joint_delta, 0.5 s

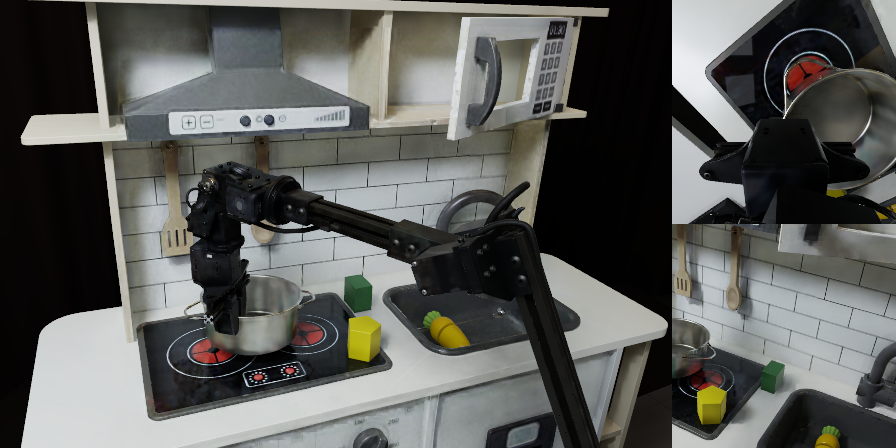R joints 31 27 -29 -2 93 -20, 350 200 70, -1 -1 -100, 77 -63 0, 8. Camera -183 337 398, 84 -41 -36, -43 -90 3

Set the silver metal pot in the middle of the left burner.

R509514472500510511492
